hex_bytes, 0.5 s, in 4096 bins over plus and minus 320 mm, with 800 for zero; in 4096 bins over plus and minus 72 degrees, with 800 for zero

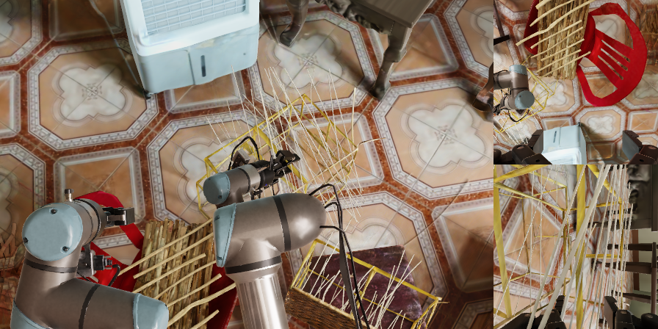R 132 1576 855, 70 50 52, 40 -87 30, 48. L -279 1059 465, -3 88 47, -100 0 -6, 88. Camera 1936, 0 88 48, 100 0 0

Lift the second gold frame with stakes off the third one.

8007FE7FD7FD8027FBFFF800800800800800800000
